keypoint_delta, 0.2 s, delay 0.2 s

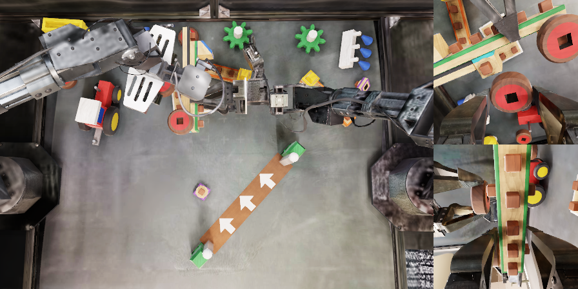R -46 733 183, -100 8 -2, 8 100 -1, 31. L -113 691 209, 10 100 0, -35 3 -94, 51. Camera 861, 0 99 12, 100 1 0

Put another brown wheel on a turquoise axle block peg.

R500500500502531500498469500 L507496507517499538487502463
